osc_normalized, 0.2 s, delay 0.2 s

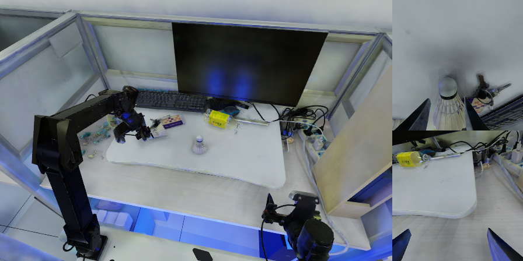R 227 -268 51, 93 16 -33, 11 -98 -18, 88. L 420 261 49, 28 -19 -94, 76 64 10, 39. Camera -93 -57 686, 65 14 -74, 20 -98 -1

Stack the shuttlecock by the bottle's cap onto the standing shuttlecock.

[0.000, 0.000, 0.000, 0.000, 0.000, 0.000, -1.00, 0.013, -0.011, -0.035, 0.000, 0.000, 0.000, 0.15]
